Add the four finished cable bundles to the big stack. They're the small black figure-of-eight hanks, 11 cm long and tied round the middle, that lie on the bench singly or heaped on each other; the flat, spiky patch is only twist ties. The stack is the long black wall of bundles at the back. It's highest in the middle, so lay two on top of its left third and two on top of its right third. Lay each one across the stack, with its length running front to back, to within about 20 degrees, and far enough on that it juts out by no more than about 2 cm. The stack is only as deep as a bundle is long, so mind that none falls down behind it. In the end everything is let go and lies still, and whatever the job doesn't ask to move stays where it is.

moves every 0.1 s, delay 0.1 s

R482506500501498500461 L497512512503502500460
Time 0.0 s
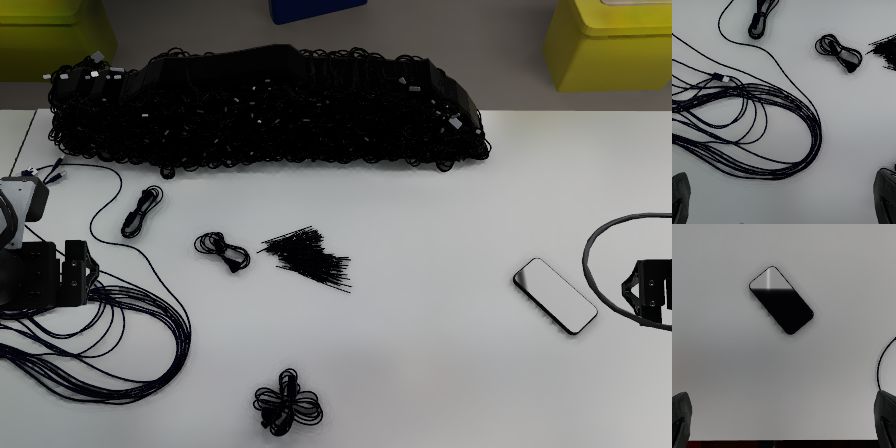C559 R594639308503589546600498497098 L418638310499589546600500502098

R464512501502497501461 L494524523506503499460
R443517500505496501481 L491539535509506498478
R434518499507498501500 L490545539511509498500
R431521495507501501500 L491549542513511497500
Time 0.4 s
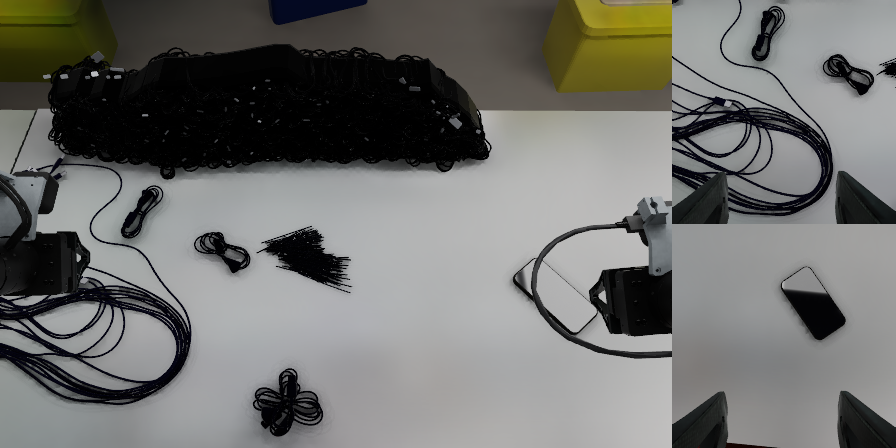C559 R575646308495588548599500511060 L414650323500583555600501499057

R433522495507504501500 L493552543512512497500
R435524493507507501500 L494556544511512496500
R437523492508508501500 L494558544510513496500
R438525490508510501500 L494557544511513496500
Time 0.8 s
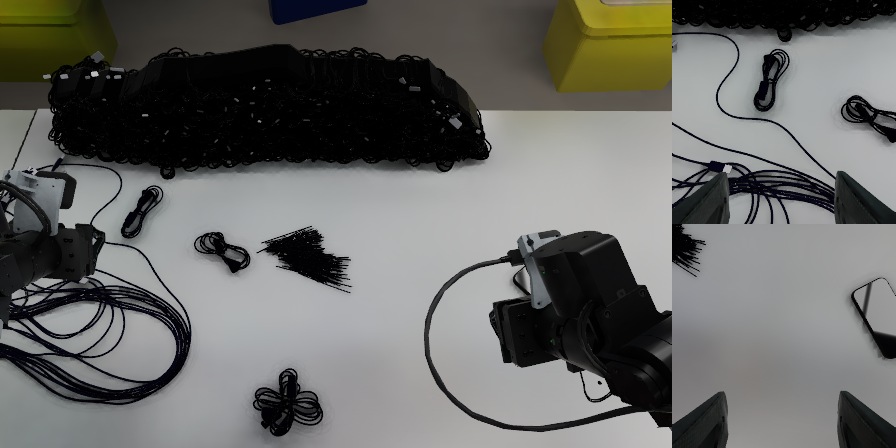C559 R547655304489585552598500520060 L409668341506572569600501490057

R438527490509510501500 L494556544511513496500
R438527487509511501500 L495555541511512495500
R439526485510511502500 L495553540510512495500
R439526483511512503500 L497545532508511496500
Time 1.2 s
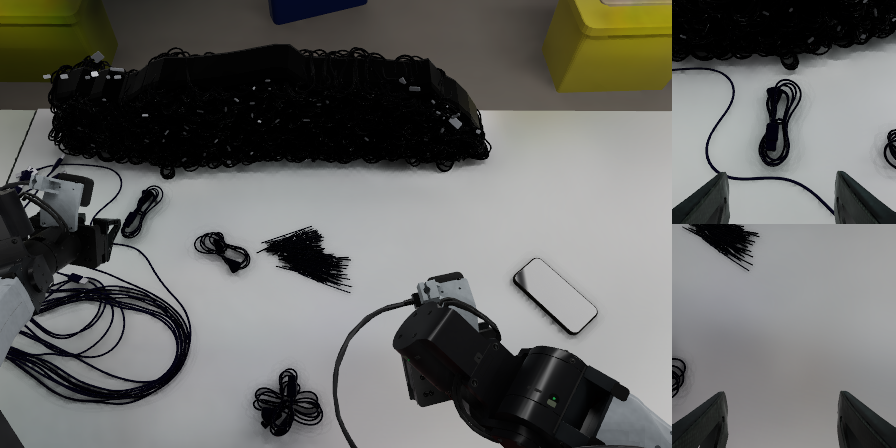C559 R520667295490582556598498520060 L404689359515560579598501480057

R439526481511512503500 L498537526507510496500
R439525477512513503500 L500516516506507498500
R434518477513513506500 L500501509505505499500
R432511476514513510500 L500489507505503500500
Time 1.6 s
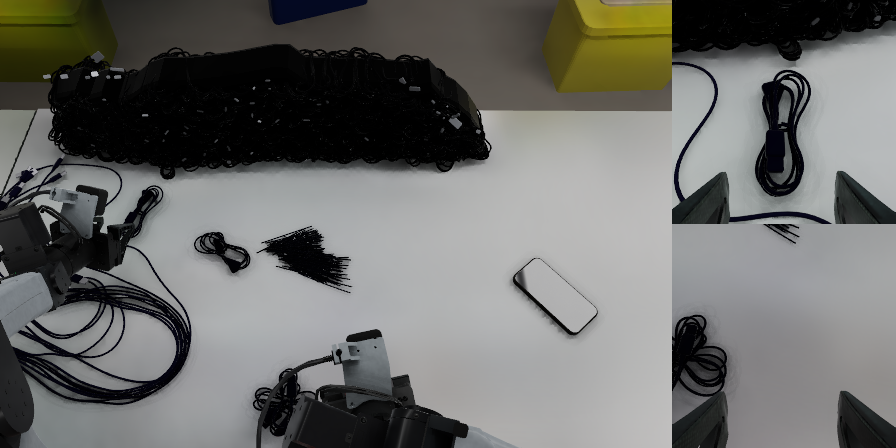C559 R499681284496579561598493516060 L404698363521558579597499475057

R435510475514513510500 L499489507504503500500
R445507479513512509500 L498490506504502500500
R452505483511510509500 L498490506504502500500
R469496494509508510500 L498491505503502500500
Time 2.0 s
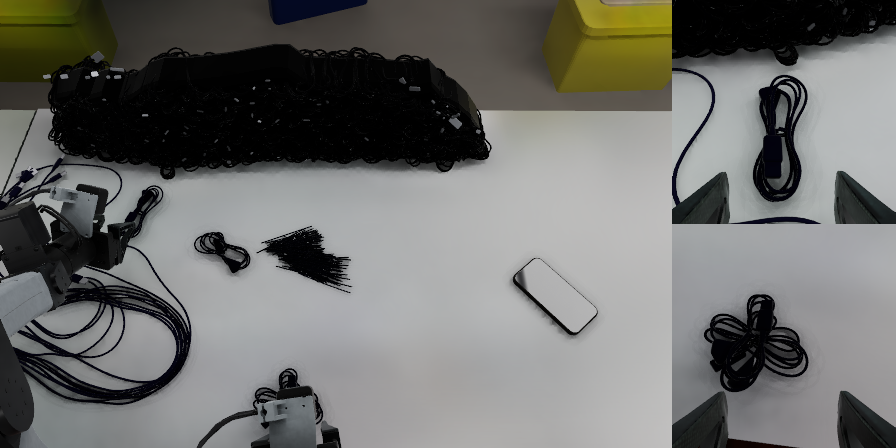C559 R484688276499574567599493509060 L405697363522556580597499474057

R482490501508506509500 L498494504
R490486505506504507500 L499497503
R491487505506503505500
R492488504505502504500 L500503499
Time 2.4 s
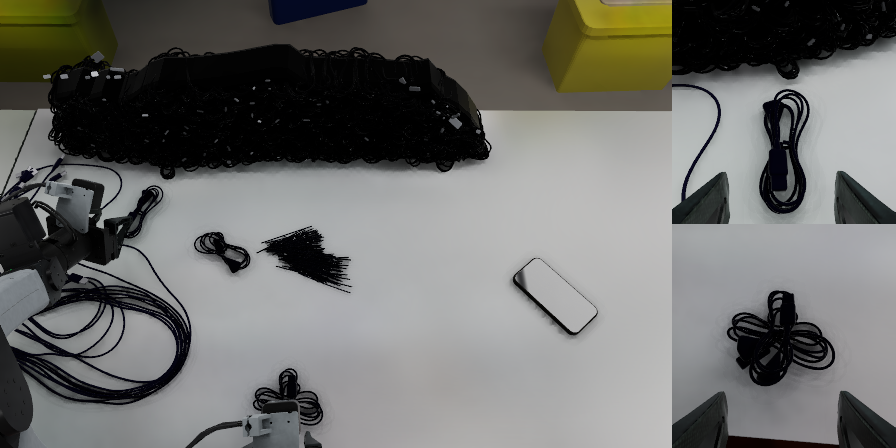C559 R482688275499573569600497505060 L404695365523554581596500473057

R492489504505502504500 L500502499
R494493503504501503500
R497496501
hold
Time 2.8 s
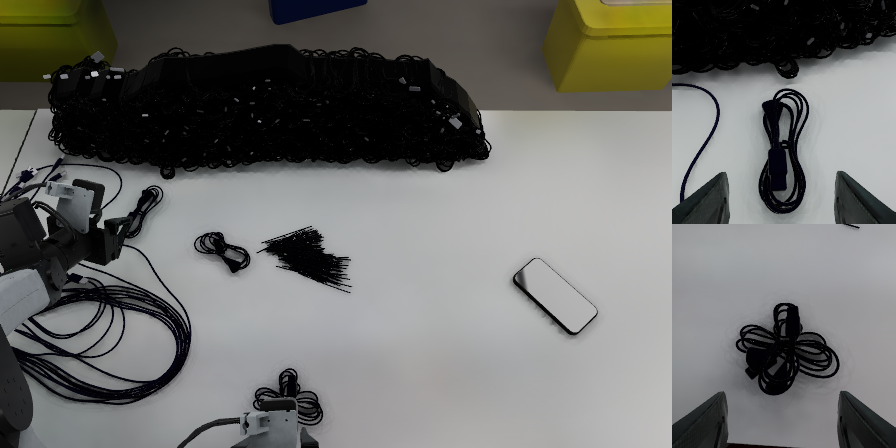C559 R480686276498570572600500503060 L404695364523555581596500473057

hold
hold
hold
hold
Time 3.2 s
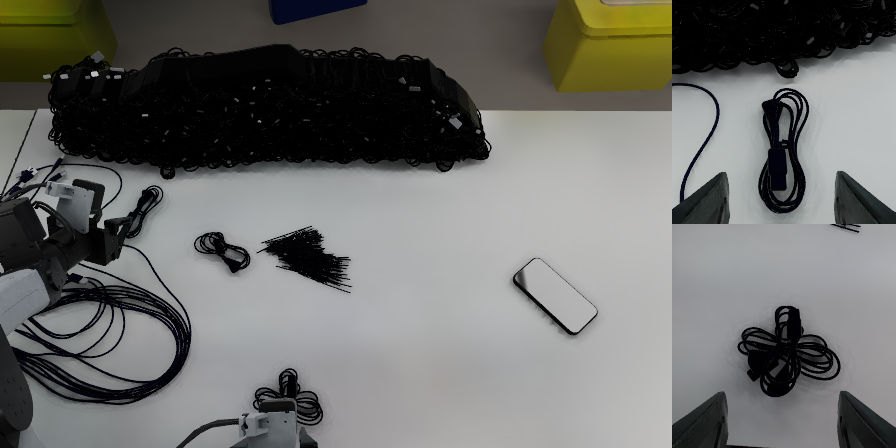C559 R480686276498569572600500503060 L404695364523555580596500473057

R498515509 L502514508500498500500
R496529518500498500500 L505526517
R499542522500498497500 L506538519499497500500
R510552524499498491500 L508541518498497500500
R513548519499498491500 L508531514499497500500
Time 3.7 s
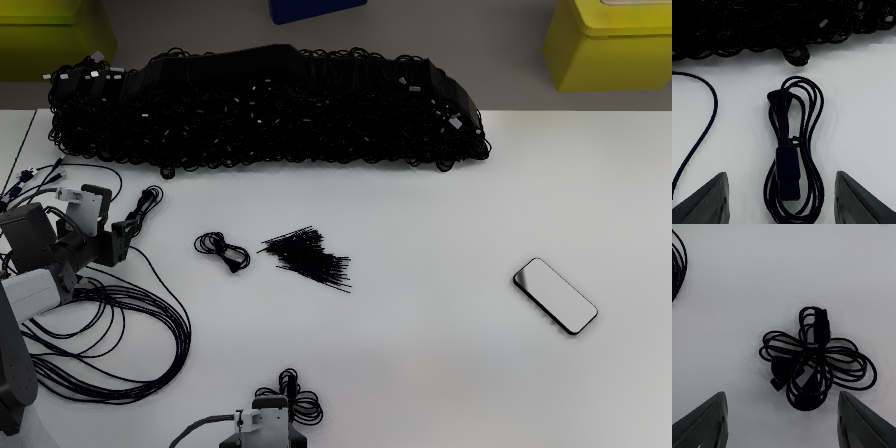C559 R475694280493568573600506504060 L404706369522555581596501474057

R513540512498498492500 L506523511
R511526506498498493500 L503511508
R510517504498499495500 L503503506
R510512504498499496500 L504501504
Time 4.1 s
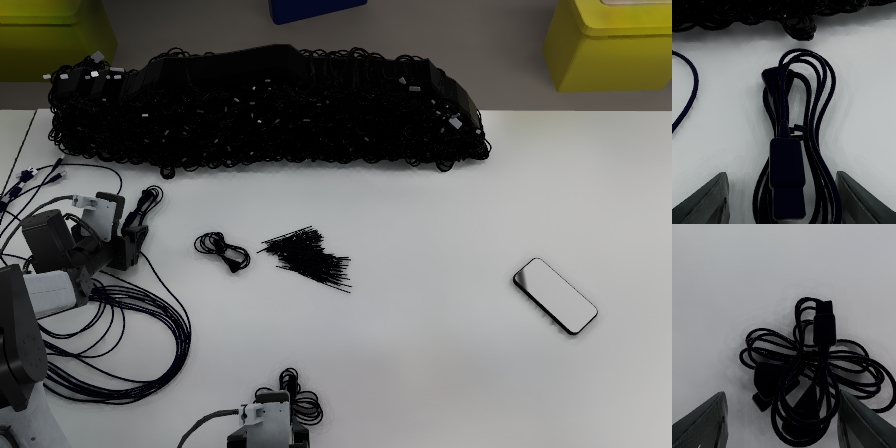C559 R476701282494568573600503506060 L404712370520555581597501475057

R510511504498500496500 L504501504
R510511504498500496500 L504500504
R510510504498500496500 L505500504
R508509503498500497500 L504500503
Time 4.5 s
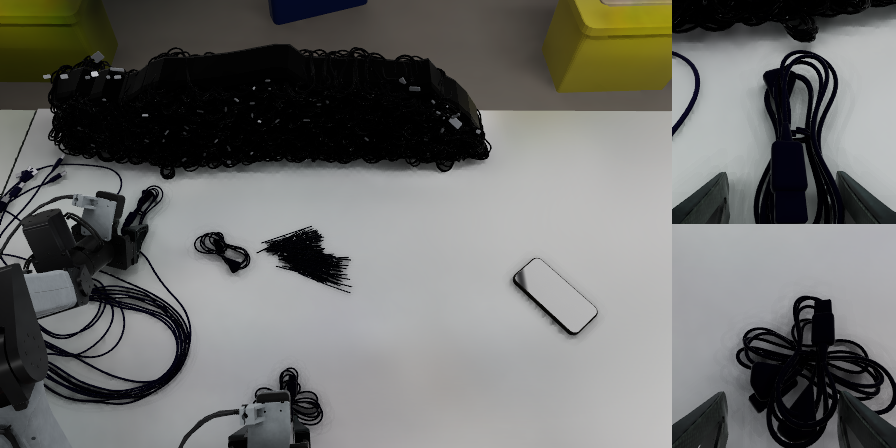C559 R477702283495569573600501506060 L405712371520555581597501476057

R505506502 L503500502
R502503500
hold
hold
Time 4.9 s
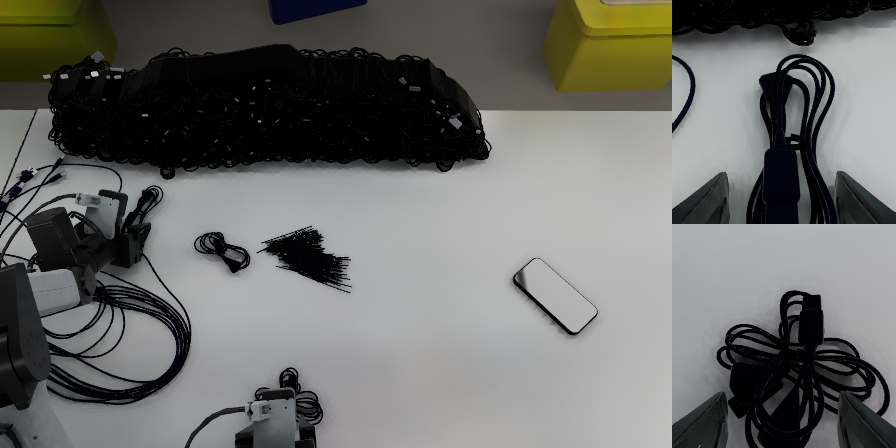C559 R479704283496570572600499506060 L405712371519555581597501476057

hold
hold
R499499502500500501460 L500500500500500500460
R499499503500500501460 L500500500500500500460
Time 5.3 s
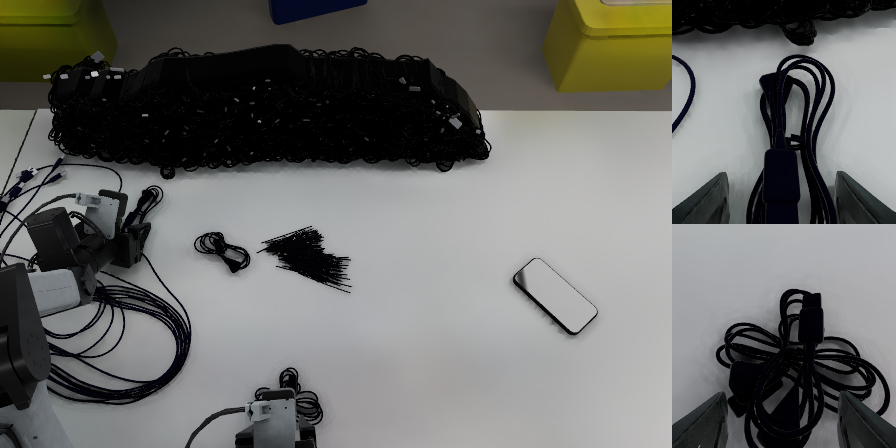C559 R478704283496570571600500506036 L405712372519555581597501477034

R500499502500500500462 L500501499500500500464
R501499501500500500467 L500500499500501500469
R501481501500500500467 L500500499500501499469
R502463502500500500467 L501500499500501500469
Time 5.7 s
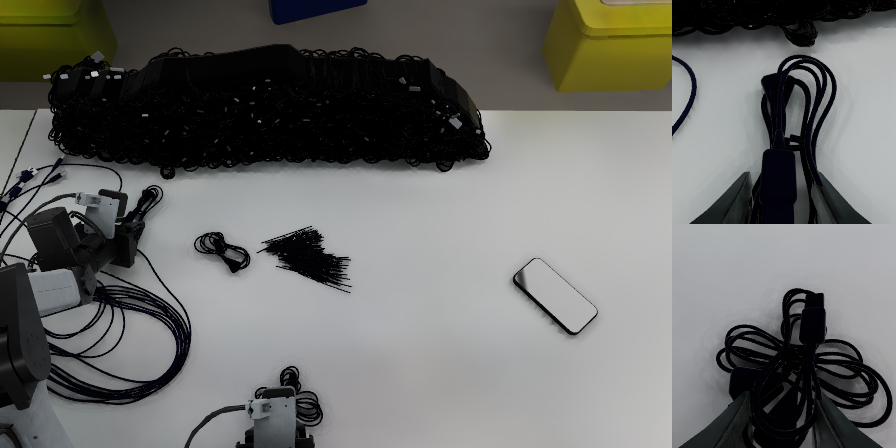C559 R478704284496570571600499506034 L405712372519555581597501477032

R510450517 L500484497500500500490
R514439532501502506490 L500469496
R526439550502502507490 L500447492499495500490
R539450557502502504490 L498427491501490501490
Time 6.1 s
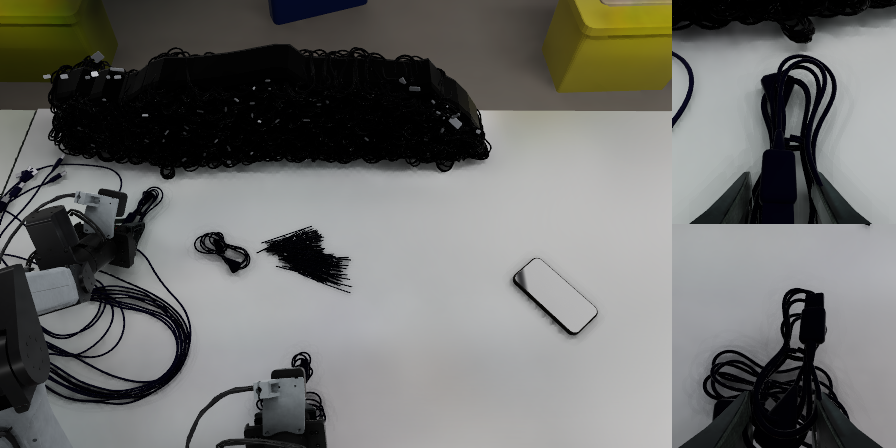C559 R487691295499570571600500502034 L406708369519560577598497478032

R547463559501501501490 L495419495504486503490
R549469557 L494426495504484503490
R547469556500498499490 L493453496503488502490
R546467555500498499490 L493471499503492502490
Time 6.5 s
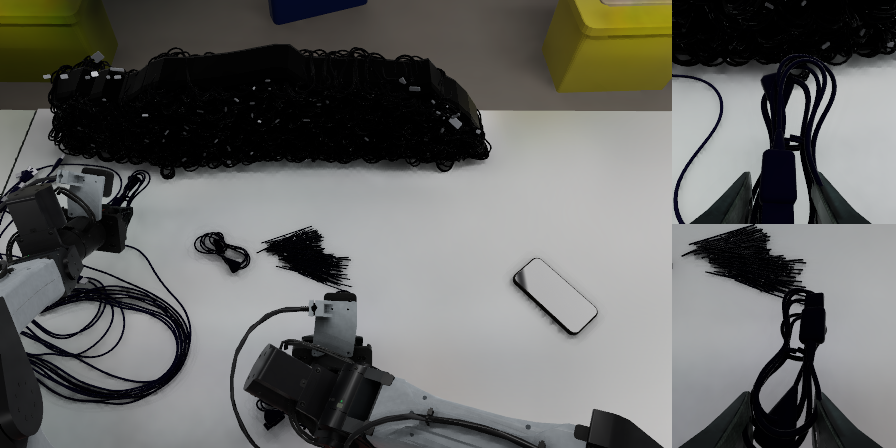C559 R502684315502570571600501496034 L406692367510560579599499488032

R543468554501497499490 L493480500503495502490
R541469552501497499490 L496480500503497502490
R533472543500496499490 L497480500504498502490
R524472536501496501490 L498479501504498502490
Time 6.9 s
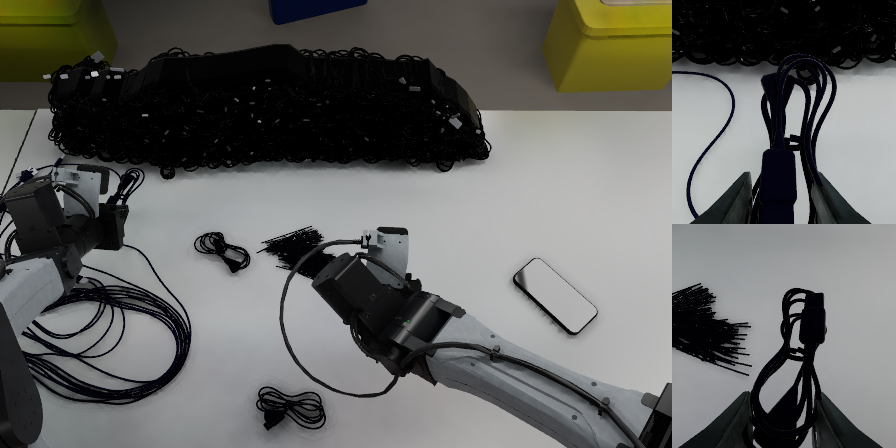C559 R521680335508572569600496492034 L405691367507561579600500492032

R506471522503495503490 L498480501504499501490
R495472512504495504490 L499485501503499501490
R490475505504496505490 L500493501
R490474505504497505490
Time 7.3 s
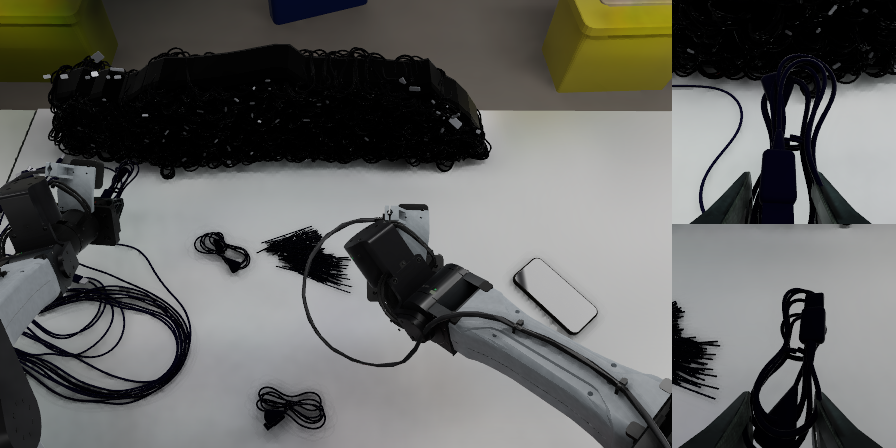C559 R523679337507573568600495496034 L405687367505558581600501493032

R491474505505498505490
R492474505505499505490
R495479503504499504490
R496484502503499503490
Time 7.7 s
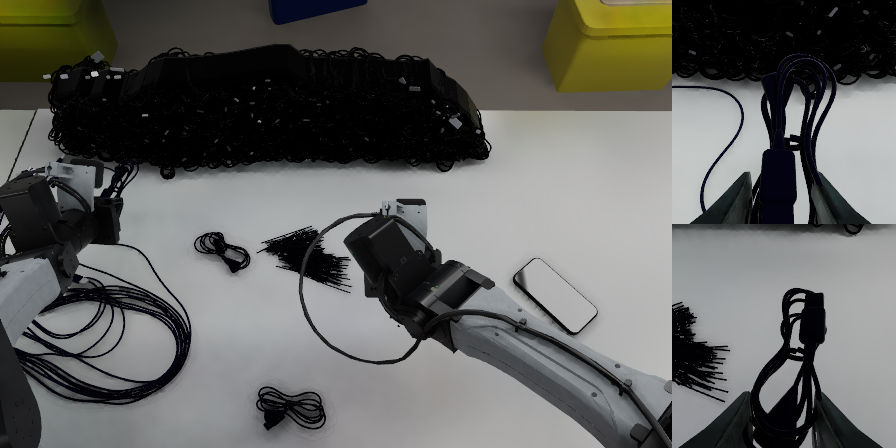C559 R522675339504571570600498496034 L405687367505558581600501493032

R498490500
R499496500
hold
hold
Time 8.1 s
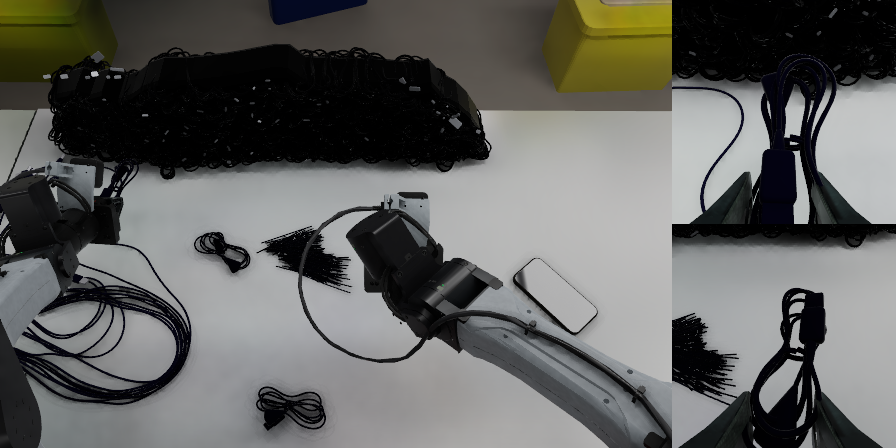C559 R521672340501569572600501497034 L405687368505558581600501493032

hold
R499497516505498501490 L499488512502499501490
R497493533509496501490 L499475525503497503490
R500491553514493500490 L498462543506495505490
R501495566515491497490 L496462554506493506490
R500502572515489495490 L493477562503492505490
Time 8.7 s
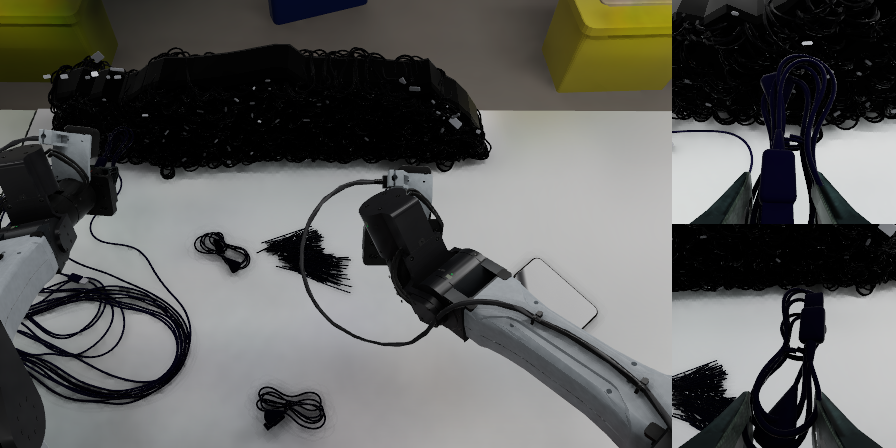C559 R520661358493551586600509503034 L406667383500549587600508496032

R497508572515487493490 L491490566500491505490
R494508572515486493490 L491505567498492503490
R493506572515485494490 L491515566498494502490
R492506572515485495490 L492526557497496501490
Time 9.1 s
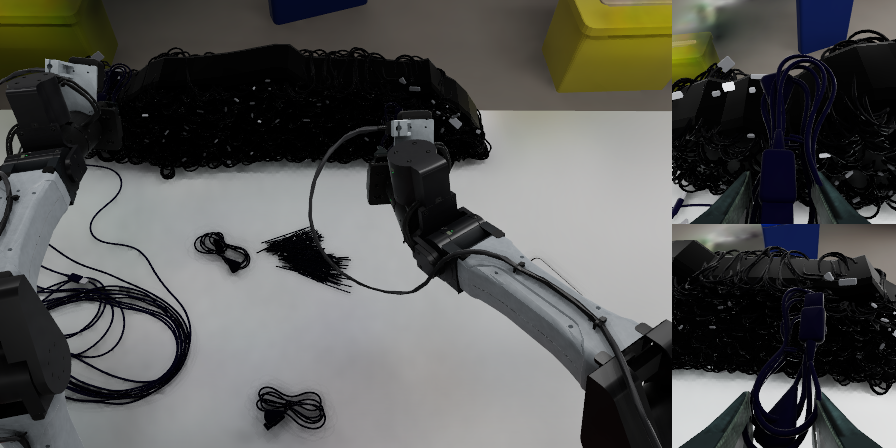C559 R519655383484528595599506515034 L405661405493547588599511501032

R491506573515485495490 L492534548497497500490
R490511569512487496490 L494540532496498500490
R489515565510488496490 L496542521497499500490
R490524554505491497490 L497537511496499499490
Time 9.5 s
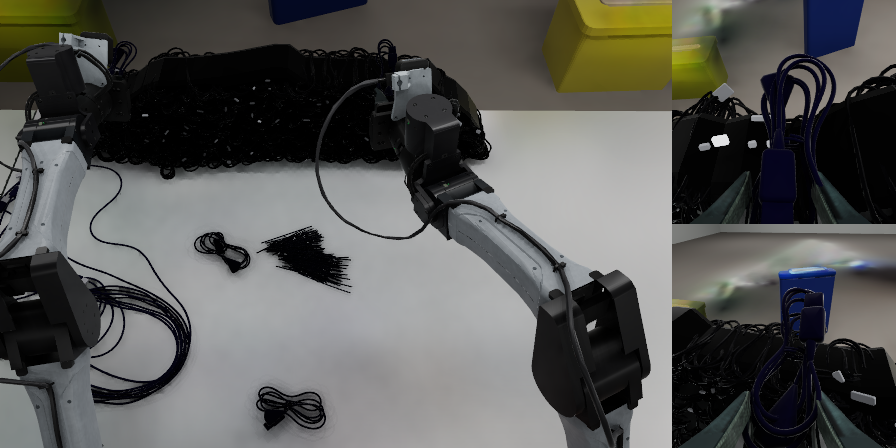C559 R518650406476511596597502524034 L403667415492547588599512503032

R491533545500493497490 L498529506497499499490
R494542530497495497490 L498524505
R496545520497497498490 L498522504
R498540511496498498490 L498523503497499500490
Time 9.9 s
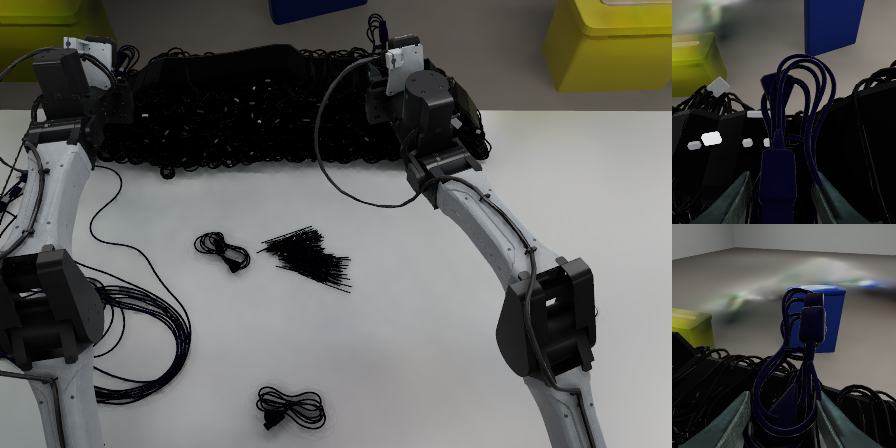C559 R516654415472509596596500528034 L403668415492547588599511503032

R499533507496498499490 L498523503497500500490
R500526505496499499490 L499522503497500500490
R501524505497499499490 L499518502497500500490
R501525505497499499490 L499510501
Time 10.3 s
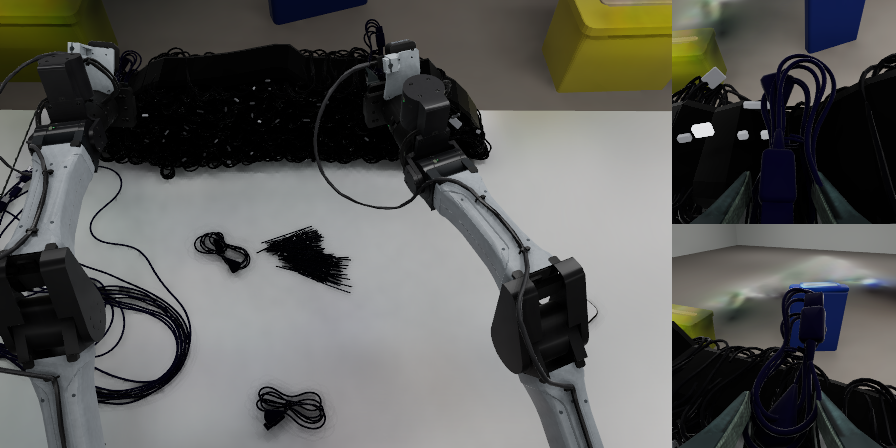C559 R516656416472509595596500528034 L403673416492549587599511503032

R501528505496499499490 L499502500
R501526504496499499490 L500502500
R501518503 L500502500
R500506501 L500502500
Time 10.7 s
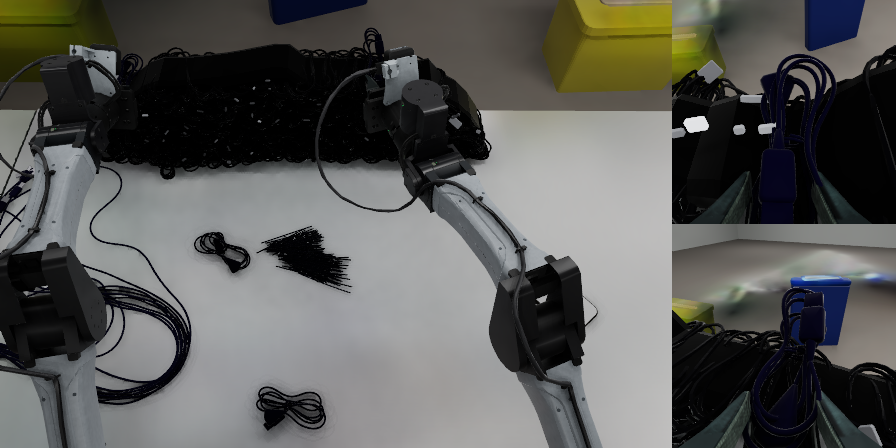C559 R516661417471512595596499529034 L403673416492549587599511503032

R500505501
R500505501
R500505500
R500504500
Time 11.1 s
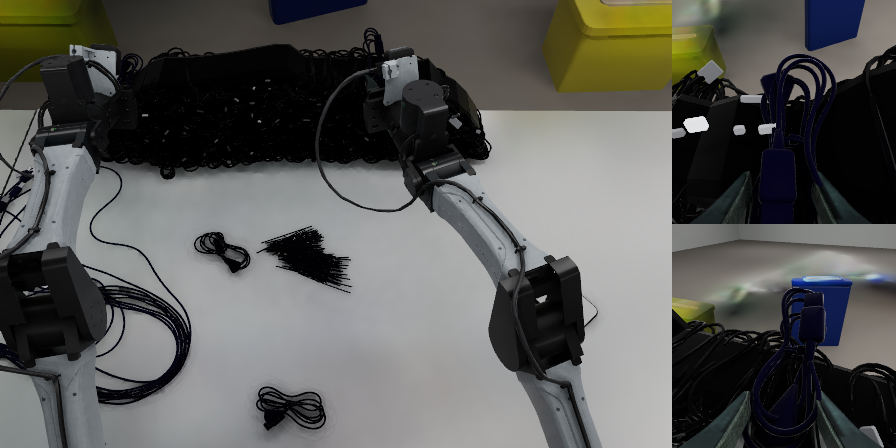C559 R516661417471512595596499530034 L403673416492549587599511503032

R501505500
R501505500
R501504500
R501504500
R500504500
R501504500
R501504500499501500527 L500501500500500500529
R500504500499501500527 L500501500500500500529
R501504500499501500523 L500501500499500500524
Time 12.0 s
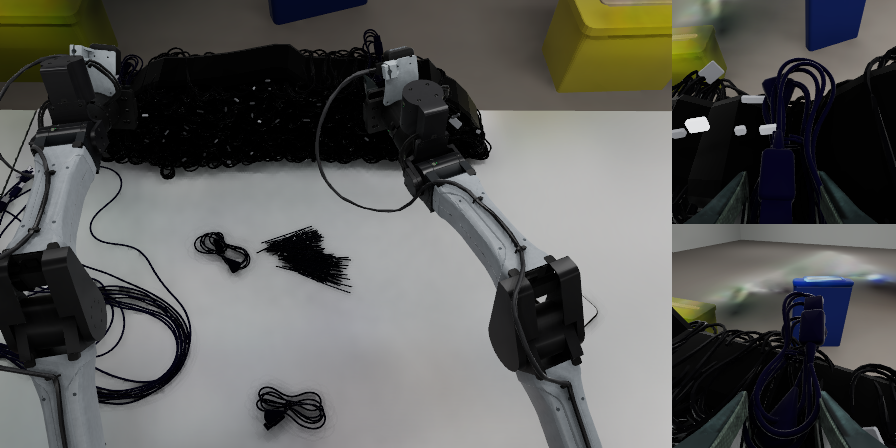C559 R515661417469511595595500531059 L402672416490549587599512504059

R502505500 L501503499
R506491489 L502490489
R509479477 L503478478
R516474454498500499500 L506473456
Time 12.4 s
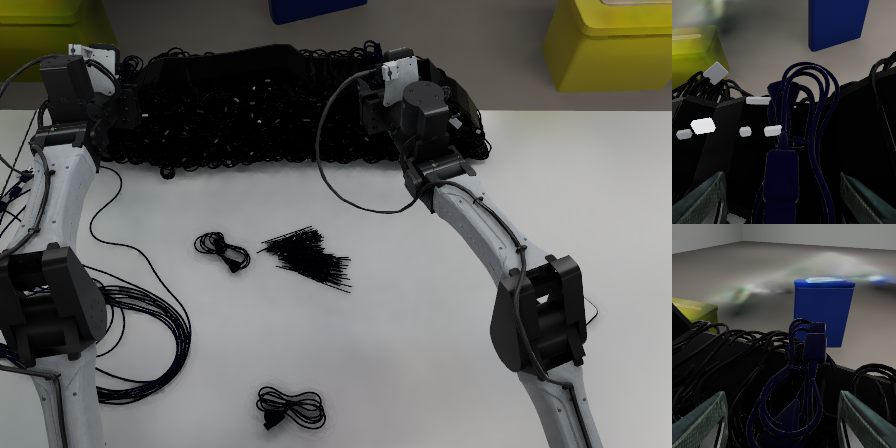C559 R517663412470515594595499531060 L403672413490551586599512504060

R520467437 L508468440
R520470424501494500500 L519475434502495499500
R517472420503488501500 L529482436504490499500
R512477418503482500500 L541494442504485498500
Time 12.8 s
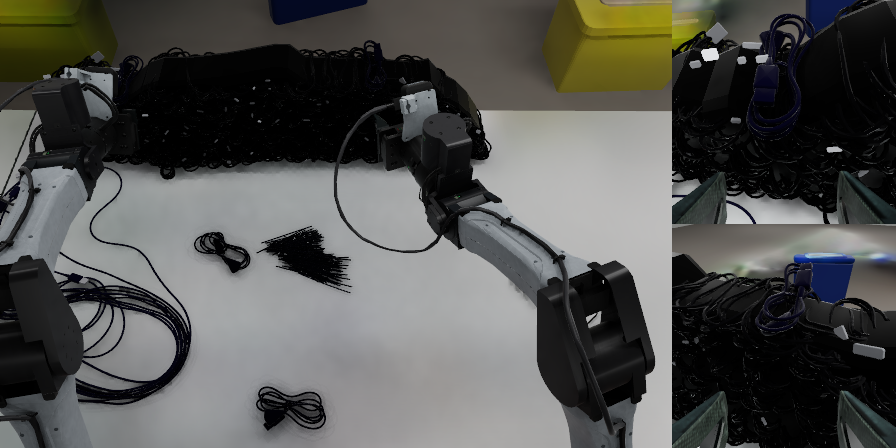C559 R525665389466522592594500535060 L411673394488553584599512507060

R509485418502478499500 L547503446504480497500
R506491418501475498500 L544509448504476496500
R503493417502473499500 L538510448504473495500
R501493416503472499500 L533507448505471495500
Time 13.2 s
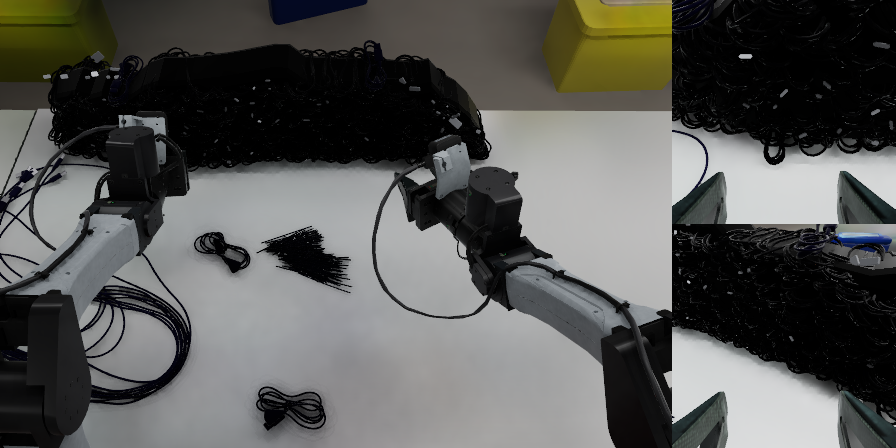C559 R531672363450530581585503552060 L432684378476556579597512521060

R498495416503472499500 L531504449507470496500
R493496415504471498500 L531503449509469496500
R488499415505470498500 L531505448509469495500
R480503415506469497500 L528505450510469495500
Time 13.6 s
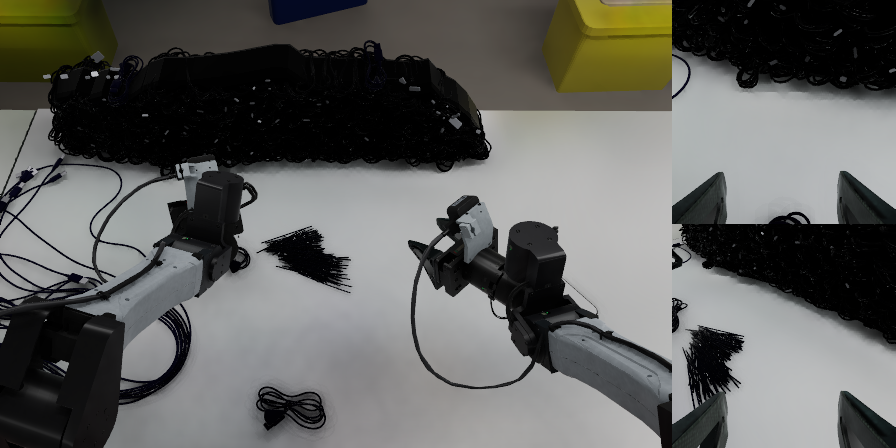C559 R532677340434534567572504569060 L447691364461557572591513539060

R474506416507468497500 L527507454511469495500
R465508419508468497500 L521508464512472495500
R456509420509468497500 L519503476515476494500
R448509424510468497500 L509491490516482493500
